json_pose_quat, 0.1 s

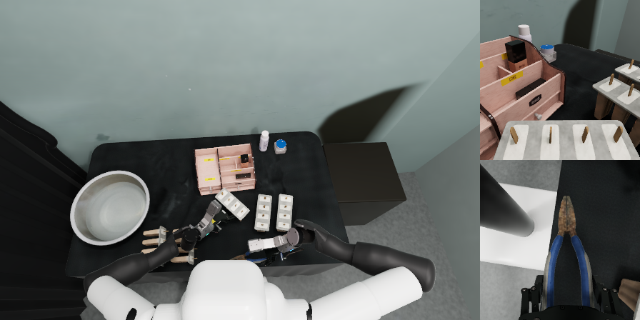R 217 -113 101, -8 47 -88, 99 16 -1, 65. L 425 20 64, 64 -62 -45, -69 -72 0, 72. Camera 54 -21 1227, 47 -1 -88, -2 -100 0
{"right": {"position": [0.217, -0.113, 0.101], "rotation": [0.188, -0.629, -0.738, -0.155], "gripper": 0.065}, "left": {"position": [0.425, 0.020, 0.064], "rotation": [0.197, 0.791, -0.317, 0.485], "gripper": 0.072}}

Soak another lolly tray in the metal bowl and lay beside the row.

{"right": {"rotation": [0.188, -0.629, -0.738, -0.154], "gripper": 0.054}, "left": {"position": [0.426, 0.019, 0.063], "rotation": [0.196, 0.790, -0.318, 0.486]}}
